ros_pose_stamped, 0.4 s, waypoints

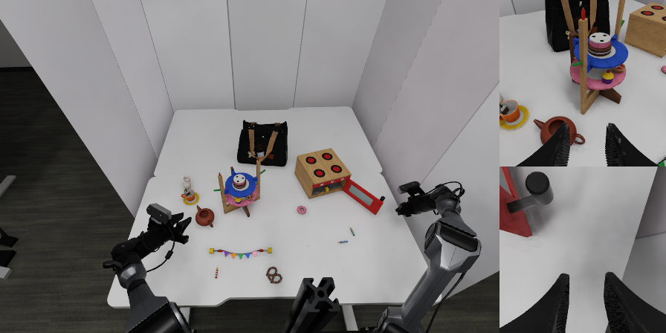R 438 -530 84, 39 10 -92, 32 -95 3, 27. L 303 305 255, 77 -46 -44, -51 -86 -1, 27. Camera -129 78 961, 68 1 -73, 0 -100 -2
right_pose: {position: {x: 0.4380, y: -0.5305, z: 0.0843}, orientation: {x: -0.965, y: -0.162, z: -0.204, w: 0.017}}
right_gripper: {position: 0.0266}
left_pose: {position: {x: 0.3034, y: 0.3052, z: 0.2545}, orientation: {x: 0.817, y: -0.228, z: 0.510, w: 0.139}}
left_gripper: {position: 0.0265}

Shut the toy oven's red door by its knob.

right_pose: {position: {x: 0.4751, y: -0.4998, z: 0.1187}, orientation: {x: -0.866, y: -0.306, z: -0.372, w: 0.132}}
right_gripper: {position: 0.0275}
left_pose: {position: {x: 0.3033, y: 0.3052, z: 0.2547}, orientation: {x: 0.817, y: -0.228, z: 0.510, w: 0.138}}
left_gripper: {position: 0.0269}
